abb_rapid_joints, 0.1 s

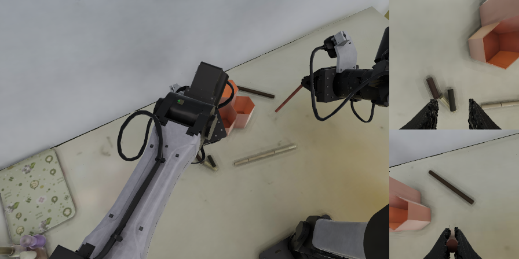R joints -46 83 65 -46 -36 -26, 305 -400 168, 68 15 -72, -10 -95 -29, 6. L joints -49 121 108 -58 -1 -39, 322 -136 115, 22 -24 -94, -21 -96 20, 28. Camera 104 -2 700, 37 -19 -91, -46 -89 0
T_ROB_R: MoveAbsJ [-46.2,83.1,65.3,-45.8,-36.3,-25.6], vmax, fine, tool0;
T_ROB_R: g_MoveTo 6.5;
T_ROB_L: MoveAbsJ [-49.3,121.0,108.2,-57.9,-0.6,-38.6], vmax, fine, tool0;
T_ROB_L: g_MoveTo 28.0;

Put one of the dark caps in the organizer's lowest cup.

T_ROB_R: g_MoveTo 0.0;
T_ROB_L: MoveAbsJ [-49.3,131.4,122.0,-75.3,-0.8,-48.3], vmax, fine, tool0;
T_ROB_L: g_MoveTo 27.5;
